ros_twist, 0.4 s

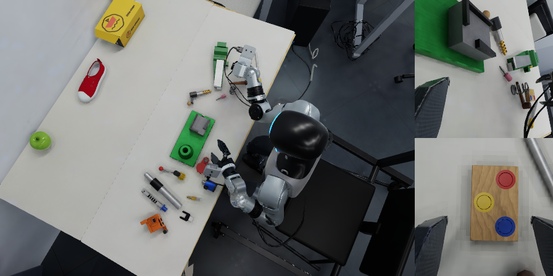R 296 -327 46, 9 -56 -82, -99 -14 -1, 58. L 227 68 110, 77 -56 -31, -3 -51 86, 80. Camera 156 274 1159, 11 -21 -97, -88 -47 0

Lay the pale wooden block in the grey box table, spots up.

right_twist: {linear: {x: -0.003, y: -0.013, z: -0.022}, angular: {x: 0.11, y: 0.02, z: -0.01}}
right_gripper: {position: 0.058}
left_twist: {linear: {x: 0.000, y: 0.000, z: 0.000}, angular: {x: 0.00, y: 0.00, z: 0.00}}
left_gripper: {position: 0.080}
